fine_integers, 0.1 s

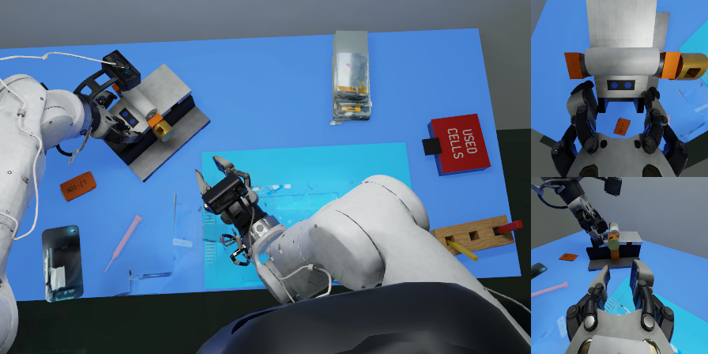R 459 86 108, 88 47 -6, 48 -88 0, 36. L 589 235 82, 23 -34 -91, -82 -57 0, 81. Camera 191 26 1005, 25 -5 -97, -19 -98 0
45896,8643,10779,-20026,-5071,-18950,3551,58927,23508,8186,25589,-13469,5543,8078

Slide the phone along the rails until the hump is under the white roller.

45877,8663,10772,-20027,-5065,-18937,3533,58850,23522,8104,25655,-13486,5398,10508
